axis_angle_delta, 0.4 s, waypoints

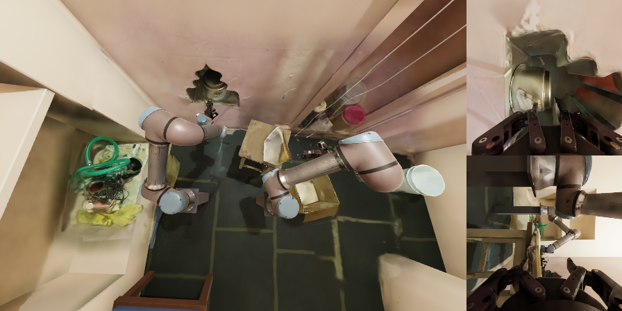R 341 -474 212, 4 100 0, 1 0 100, 88. L 787 194 153, 99 -9 -9, 9 0 100, 44. Camera 71 -22 1146, 25 2 -97, 4 -100 -1

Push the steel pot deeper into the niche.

done
